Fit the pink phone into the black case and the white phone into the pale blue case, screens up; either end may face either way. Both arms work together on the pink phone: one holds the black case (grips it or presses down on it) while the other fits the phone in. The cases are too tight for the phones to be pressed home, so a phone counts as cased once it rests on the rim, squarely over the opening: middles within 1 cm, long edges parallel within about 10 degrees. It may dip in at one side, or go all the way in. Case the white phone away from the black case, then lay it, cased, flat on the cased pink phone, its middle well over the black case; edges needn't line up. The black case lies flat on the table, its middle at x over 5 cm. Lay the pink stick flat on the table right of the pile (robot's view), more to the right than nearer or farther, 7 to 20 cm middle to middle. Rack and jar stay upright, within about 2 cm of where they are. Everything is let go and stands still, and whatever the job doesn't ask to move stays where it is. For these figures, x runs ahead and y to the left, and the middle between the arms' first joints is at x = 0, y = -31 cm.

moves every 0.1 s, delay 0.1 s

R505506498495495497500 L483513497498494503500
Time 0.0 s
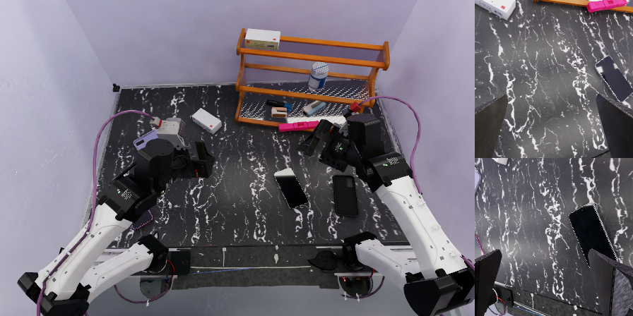C559 R546679362462559571578562491091 L469672358537541583592473473091

R509513495490491495500 L467527493496488507500
R520524495483487491500 L446542488494482511500
R528527496480484488500 L430549484493477514500
R540530498477484483500 L426550482492476512500
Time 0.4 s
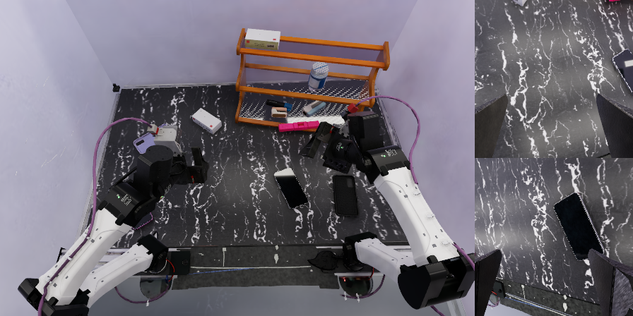C559 R551686361463570561582556486091 L461680356527547584596477482091

R549536499474484477500 L430552481491478511500
R552539497471483476500 L433553481490479510500
R554540495470483476500 L437553482489481509500
R555538494469485476500 L437547488492481508500
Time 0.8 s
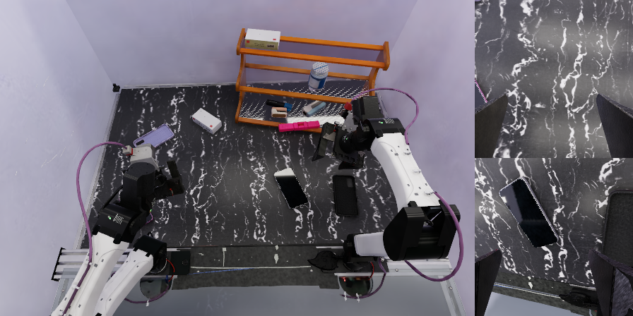C559 R565699364473590534592534482091 L437695350499554584598486511091

R555536495468487477500 L438540495496482507500
R549530496471490479500 L439536498496483507500
R543526496473493482500 L441531501497485508500
R532517493480495486500 L454519503499490507500
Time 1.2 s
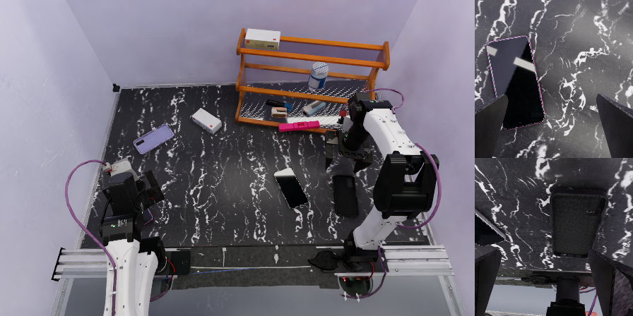C559 R579712365490600501598510486091 L414711345472561574591494540091

R522508494485497490500 L466512505500494506500
R511500498494499496500 L482505503500497504500
R504496504499501500500 L491503501500498502500
R502494504 L496502500
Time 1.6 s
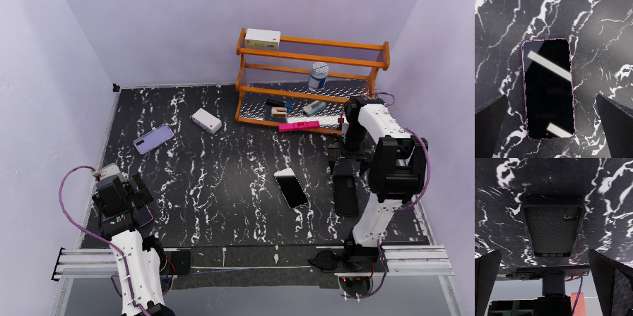C559 R584718364499599488599500488091 L404716344462563567587500550091

R502494504 L497502500
R502494504 L497502500
R502494504 L498502500
R502494503 L498502500
R501495502 L498502500
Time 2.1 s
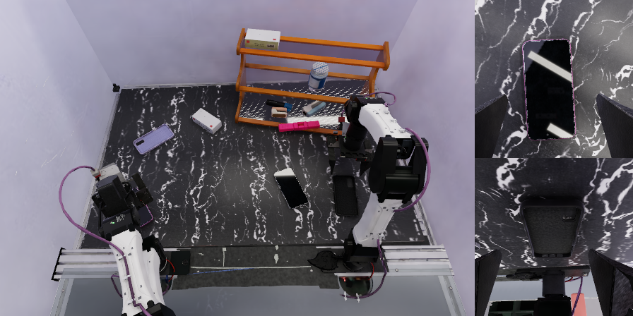C559 R584717365499599489599500487091 L403716344461563567587500550091

R500497498 L498502500
R499498496 L498502500
R499498496 L498502500
R499498496 L498502500
R500498496 L498502500
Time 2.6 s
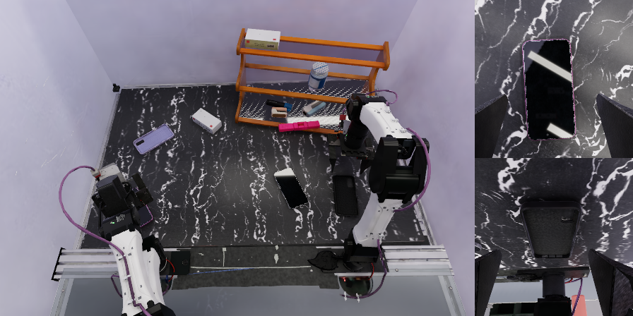C559 R585716366499600490599500487091 L403716344461563567587500550091

R500499497 L498502500
L498501501
L498500501
L498499502
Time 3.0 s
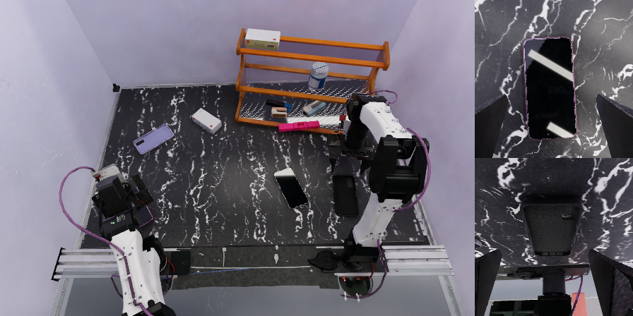C559 R584716366498599489599500486091 L403717343461564567586500551091

L499499502
L499499502
L499499502
L499499502
L500499502
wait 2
L500499502
L500499502
L500499502
R502513500503499499500 L495509504501497502500
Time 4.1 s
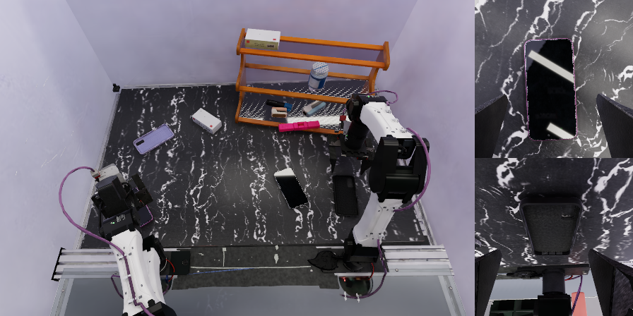C559 R585716365498599489599500487091 L403717343461563567586500551091

R505526501506498499500 L491519506502493503500
R505541497504498499500 L491530506502493502500
R504549495502498500500 L492533506503493502500
R502541499503499499500 L495526506504496501500
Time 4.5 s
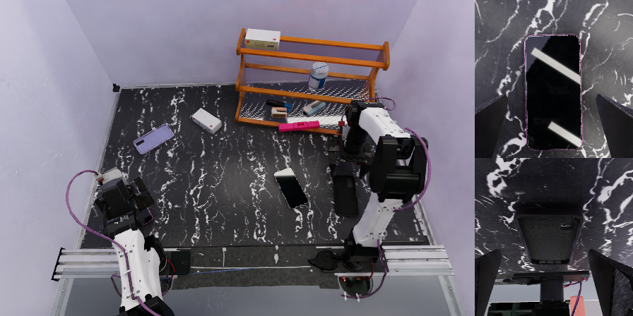C559 R585723363498599488599500488091 L402725343458565564584502554091

R500536501502499499500 L498520507505500501500
R500529501 L499512508505501501500
R500523500 L499509507504501500500
R500511500 L500503505
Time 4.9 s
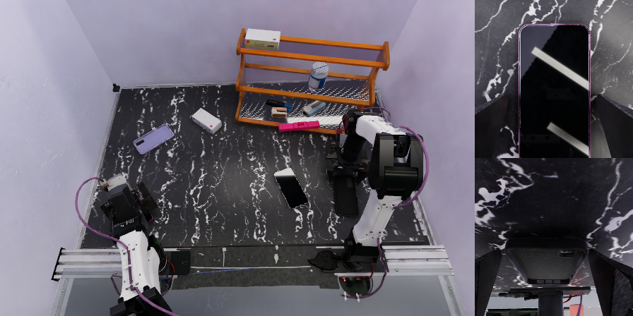C559 R585732363498599488599501488091 L401733343457564564583501555091

R500502499500500500500 L502502501
R500503499500500500476 L503502498499500499470
R500503499500500499476 L503502498499500499470
R500503500501500499481 L502502498499500499478
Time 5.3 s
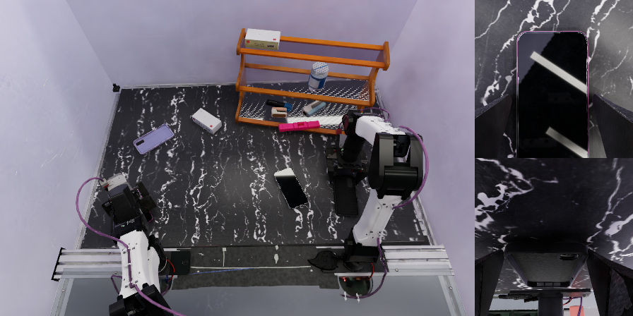C559 R585732363498599488599500488081 L401733345457562565584501555077

R500503500501500500491 L502502498499500499492
R500503500501500500491 L502502498499500499491
R500503500501500500491 L503502498499500499491
R500503500 L502502498
R500503500 L502502498
R499485498 L503486496498500498490
R499467495499500500490 L504470494498500498490
R486445496499504501490 L510449496496504497490
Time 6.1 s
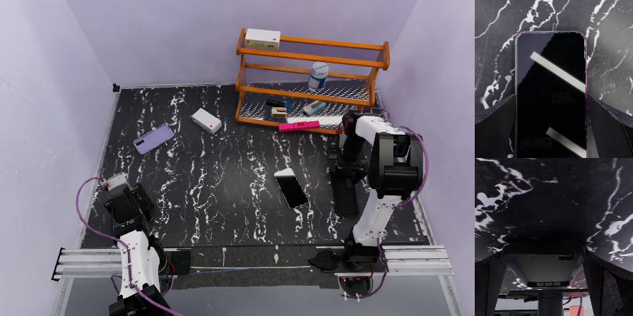C559 R585732363498599488599500488076 L401733344457563564584501555071

R473424500500508503490 L515432501496507497490
R448439510501517502490 L534432528502522500490
R426464514498526502490 L554444550507536501490
R411490519497532502490 L574470558506548501490
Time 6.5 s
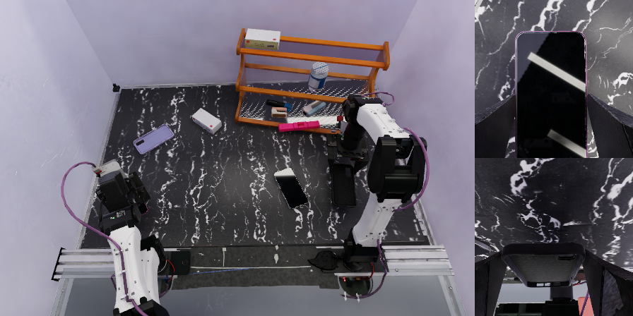C559 R578717367496600492598503482076 L406714348464562569589501546071

R407504526498537503490 L579480560507551501490
R410507528498540502490 L579476563510551501490
R411504529499542501490 L580469567514552500490
R413500525498542499490 L582466569515553499490
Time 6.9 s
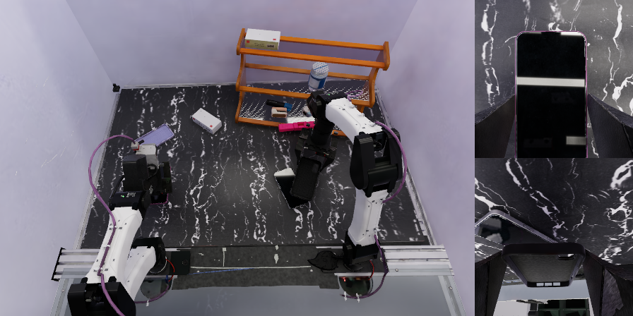C559 R551718373492599490590503458076 L429716361502567574600500498071

R414500520496542498490 L583466568515554497490
R416501518495542497490 L585469563513554496490
R417503517494542497490 L586472558511555495490
R428509523498537498490 L581478547508553495490
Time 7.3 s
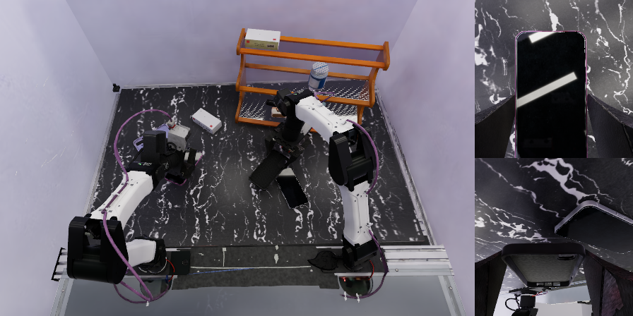C559 R524719380490599492572502431076 L451716378538567564587498451071

R439516527502532500490 L576483536504552494490
R466526519502522499490 L558484524503541495490
R487532513503514499490 L544485515502532496490
R497525510503508500490 L526484507503519497490
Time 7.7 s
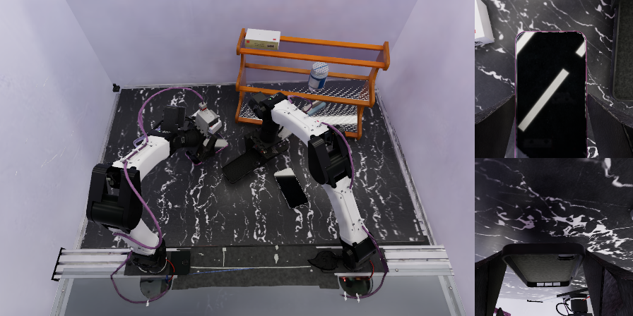C559 R506726384489599494554500416076 L470716392562565543559497420071

R500519505503505500490 L515482507505509497490
R502508503501504499490 L511483504504505497490
R504504499500504498490 L510483503504504497490
R504501498499503497490 L510483503503504497490
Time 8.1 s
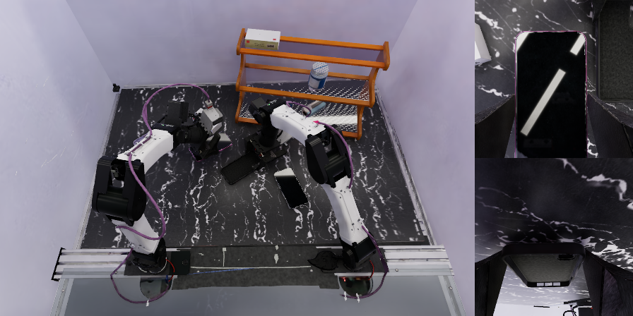C559 R506731385488599494551501414076 L472716394565565539553498415071

R505501497499503497490 L510483503503504497490
R504500498499503498490 L510483503503504497490
R503500499500503498490 L510483503503504497490
R503500499500503498490 L510483502503504497490
R503500499500503498490 L510484502503503496490
R504500499499503498490 L510484502503503496490
R504500498499503498490 L510484502503503496490
R503500499500502498490 L510484502503503496490
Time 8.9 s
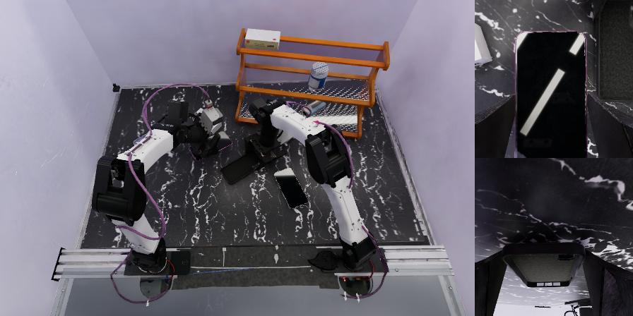C559 R506731385489599494550501414076 L472716394565565539552498415071

R503500499 L510484502503503497490
R503500499 L510484502503503497490
R503500498 L509485502503503497490
R503500498 L507487502502502497490
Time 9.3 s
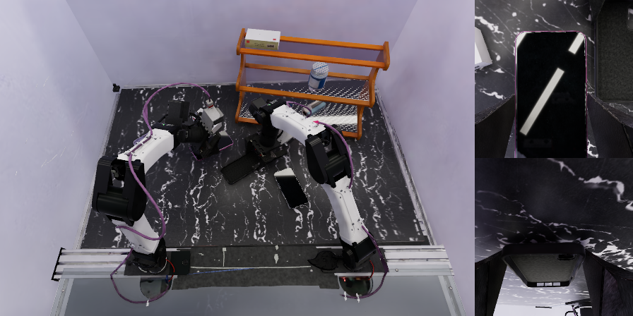C559 R506731385489599494550501413076 L473715394566565539552499414071

R503500498 L506488502502502497490
R502499499 L505488502502502497490
R502498499 L505488502502502497490
R502498499 L505488502502502498490
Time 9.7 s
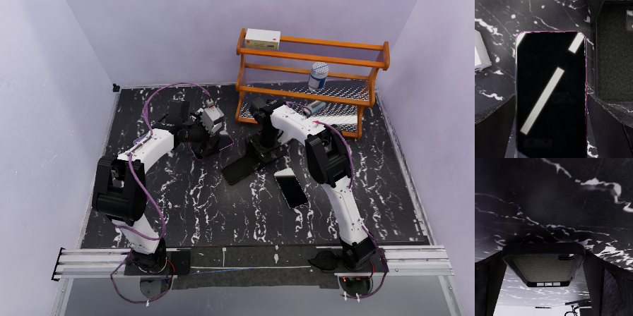C559 R506732385489599494550500413076 L473715394566564538551498414071

R502498499 L505488502502502498490
R502498500 L504488502502502498490
R502498500 L504489501502501498490
R502498500 L504490501
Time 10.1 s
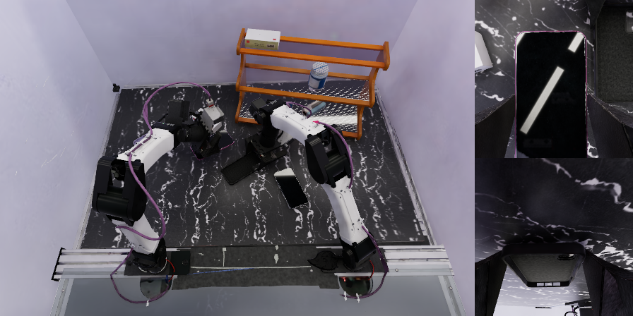C559 R506732385489599494550500413076 L474714394567564538551499414071

R502498500 L504490501
R502498500 L504490501
R502498500 L504490501
R502498500 L504490501
R501499500500501499517 L507494494504499498490
R500501500500500500517 L510498487506495498490
R500500500500500500514 L519508468507494498490
L523519453506491498490
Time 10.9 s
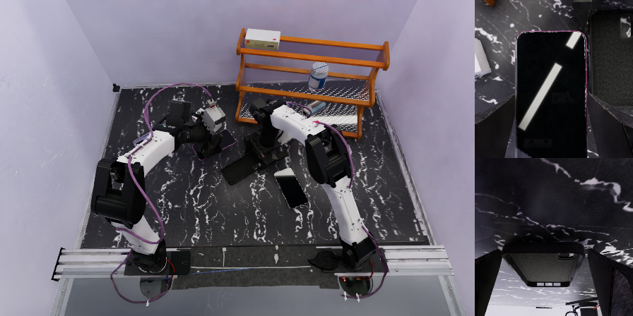C559 R506732385489599494549500413090 L476713392568561540550500414071

L526524455505491498490
L526523464505490498490
L528515494505491498490
L530509515506492498490
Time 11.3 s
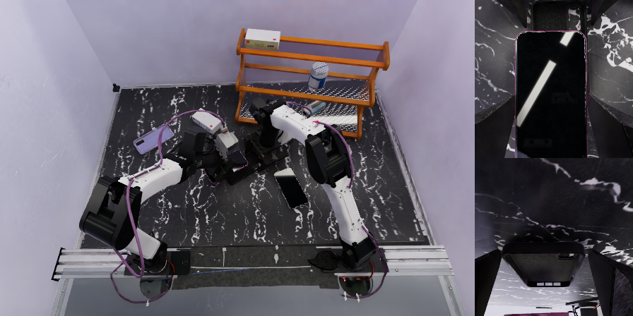C559 R506732385489599494549500413091 L487721374569560540550501413071

L528507528505492498490
L525512531503493500490
L520510527502493500490
L517508524503494500490
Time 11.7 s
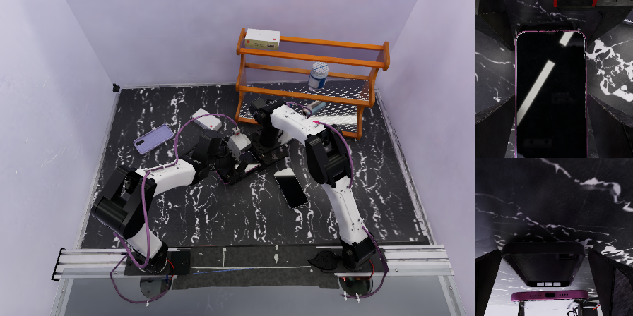C559 R506732385489599494549500413091 L497725378569559542551501414071

L509507513501496501490
L504508505500499502490
L499506502
L498506503
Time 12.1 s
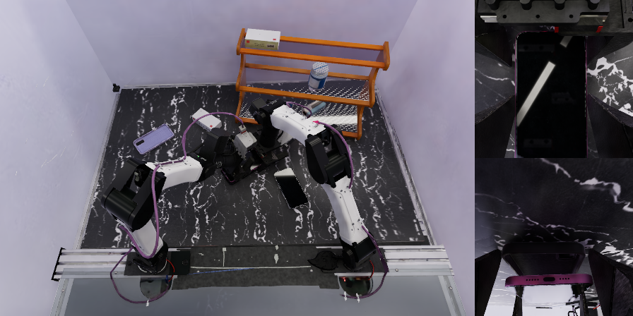C559 R506732385489599494549500413091 L501726380569559542552501414071

L498505503
L498505503
L498505503
L498505503
L498505503
L498505503
L498505502
L498503502
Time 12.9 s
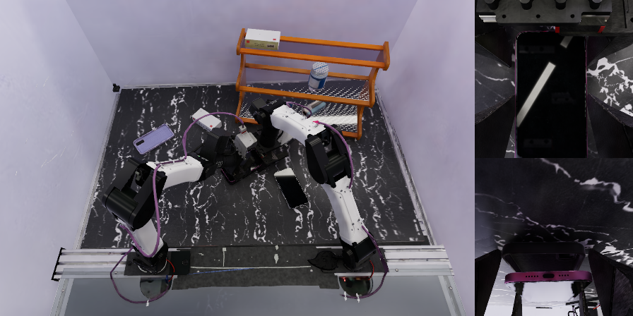C559 R506732385489599494549500413091 L501727380569559542552500414071

L498501502
L498500501
hold
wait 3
R500500500500500500479 L497500502
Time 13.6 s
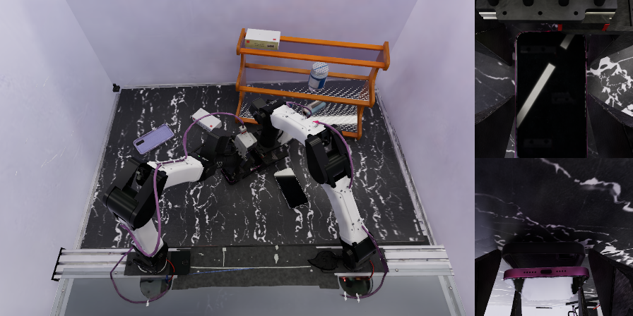C559 R506732385489599494549500413091 L500728380568560542552501415071

R500500500500500500479 L496500503500499500490
R500500500500500500484 L498500501
R500500500500500500494 L500500500
R500500500500500500494 L501503500499500500490
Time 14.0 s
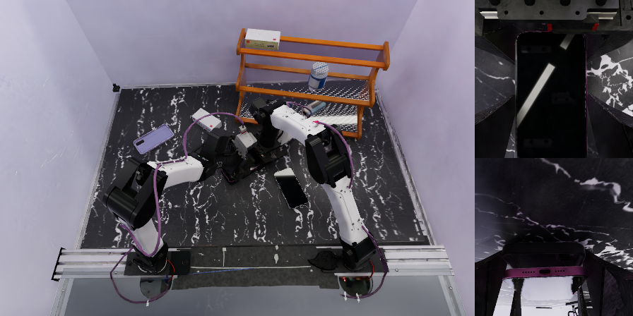C559 R506732385489599494549500413076 L500728380568560543553501415071

R500500500500500500494 L500506501
R500500500500500500504 L500509501498500501490
L501510502
L501509502498500501490
L501509502
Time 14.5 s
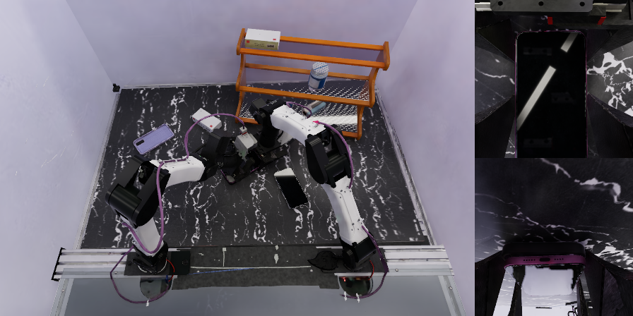C559 R506732385489599494550500413076 L500730380567561542553500415071

L500508500498500501490
L499508499
L498508499
L498508498
L498508499498500501521
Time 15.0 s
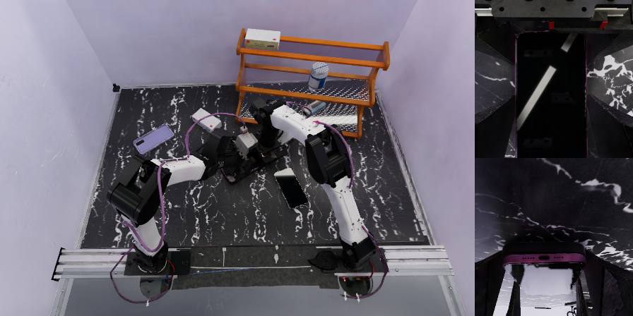C559 R506732385489599494550500413076 L500730381567561541553500415071

L498508498498500501521
L498508498498500501518
L498506498
L498506499
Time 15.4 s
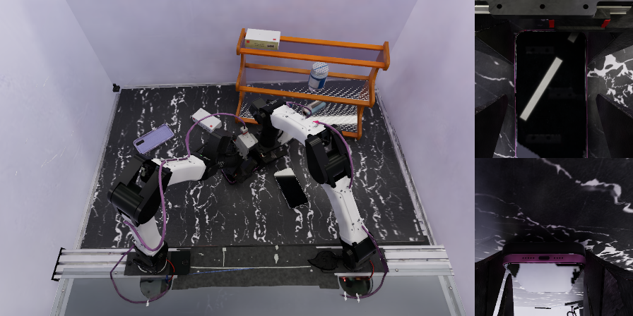C559 R506732385489599494550500413076 L500731381567562541553500415091

L498505499
L498505499
L498504499
L498504499
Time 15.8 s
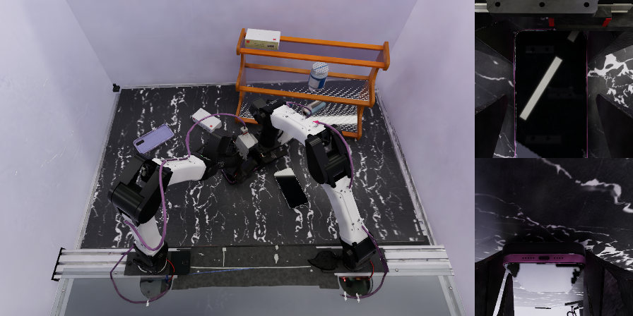C559 R506732385489599494550500413076 L500731381567562541553500415091

L498504499
L498504499
R500500500500500500516 L493491493497502501500
R500500500500500500516 L487478488496503501500
R500500500500500500514 L480456485496503501500
L474434484497503500500
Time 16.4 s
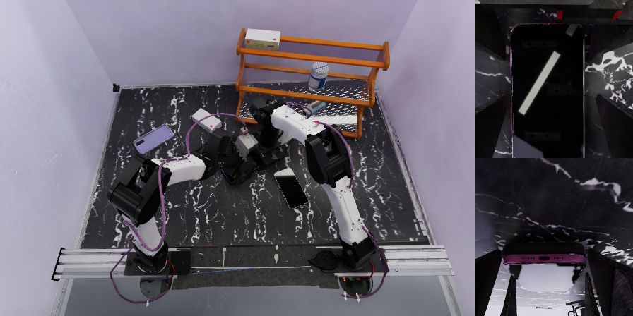C559 R506732385489599494549500413090 L499730379566564539552498414091

R507478501 L458444498496503502500
R514456502 L442469506492504506500
R523440503500496496500 L427501513487503510500
R529428505502493493500 L420519512484502513500
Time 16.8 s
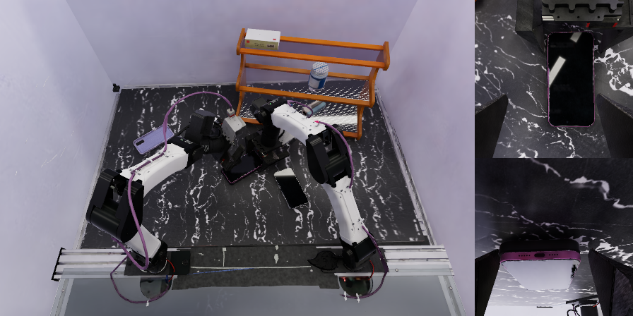C559 R508729385490599492548497412091 L488710385566562542553501415091

R529438497510478488500 L423521511484503512500
R529459483516465482500 L426515512486504511500
R529480473519457478500 L426511514487504511500
R525487474524453479500 L424511514487504512500
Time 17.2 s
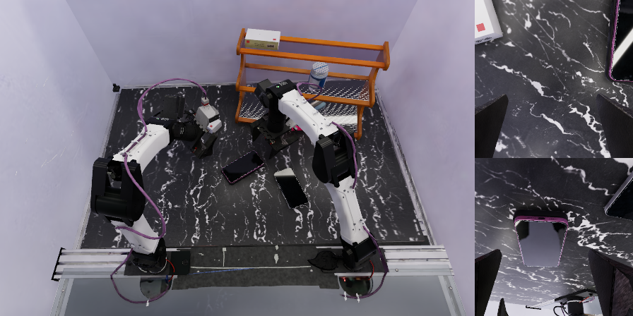C559 R516714386500600500560500420091 L462714395555574538557500418091

R522488481528452483500 L423512512486503513500
R522489490531452486500 L422513510485503513500
R521490494533453489500 L422513508485503513500
R519490496534453491500 L422512507484503512500
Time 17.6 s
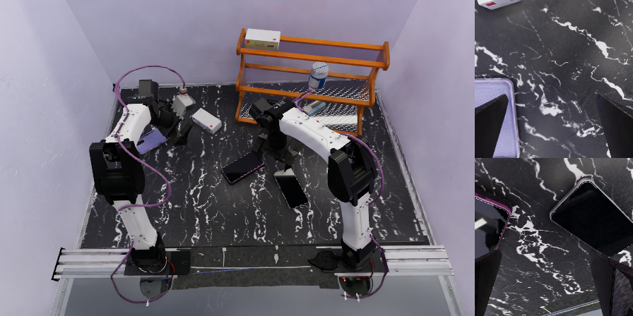C559 R524714371512597519588498453091 L437716406546582534558502419091

R515490496535453495500 L430511502484502510500
R511488497535453498500 L439510498483502509500
R503488498534454503500 L459509490485502506500
R496487499532454508500 L476506486487502503500
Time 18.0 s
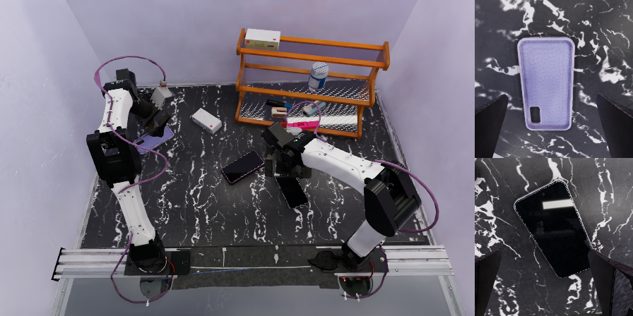C559 R535716361503590544600501493091 L414718416536589530559503419091

R492487505527463507500 L492504485490502499500
R488486508522470506500 L499501490495501497500
R489487512515482503500 L500501491496500497500
R494493510509491501500 L501503489495500497500
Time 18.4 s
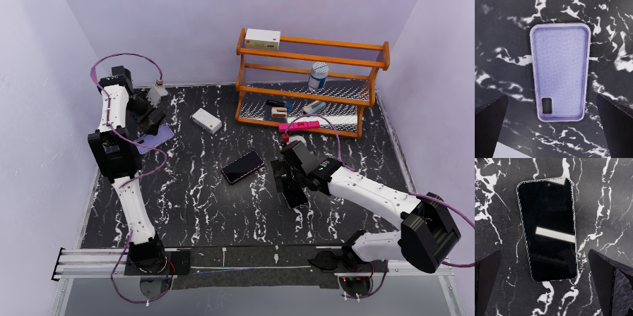C559 R538716358482579558597504524091 L410718417534590526558502418091

R495494509506495500500 L501503489495500497500
R495494508505497500500 L501503489495500497500
R495494508506497501500 L501503488495500497500
R495494509506497501500 L501503488495500497500
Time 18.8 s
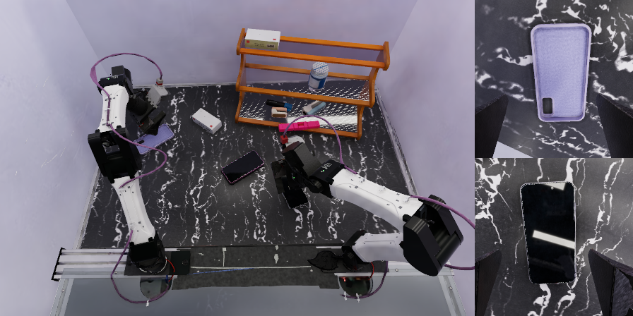C559 R538716358480578559596503528091 L410718417534590526558502418091

R495494508505497501500 L501503489496500497500
R494492509506497501500 L501503490496499497500
R494492509506497501500 L501503490496499497500
R494492510506497501500 L501503490496499497500
R494492510506497501500 L501503490496500497500
R494492510506497501500 L501503490496499497500
R494492509506497501500 L501503491496500497500
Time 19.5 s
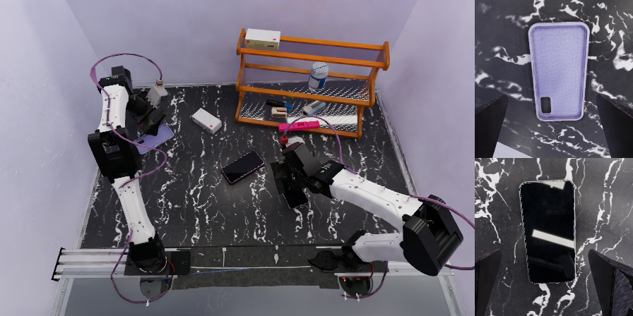C559 R538716358480579559596503528091 L410718416534591526558501418091

R494492509506497501500 L502503491497500497500
R494492509505498501500 L503503492497500497500
R495493508505498501500 L502503492497500497500
R495493508505498501500 L502503492497500497500
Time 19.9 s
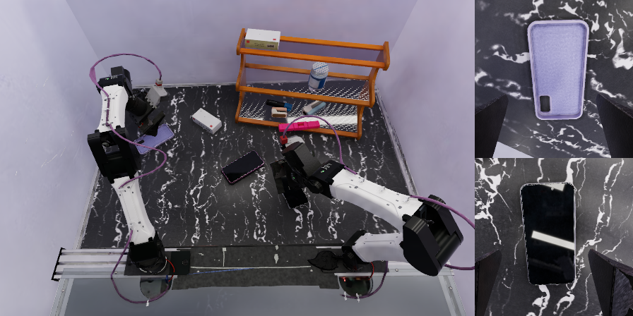C559 R538716358480578559596503529091 L410718416534591525558501419091

R495493508505498501500 L503503492497500497500
R495493507505498501500 L503503492497500497500
R495493507504498501500 L503503492497500497500
R495493507504499501500 L503503492497500497500
R495493507504498501500 L503503492497500497500
R495493507504499501500 L503503493497500498500
R495493507504499501500 L502502494497500498500
R495493507504499501500 L502500496
R495493507504499501500 L501499498
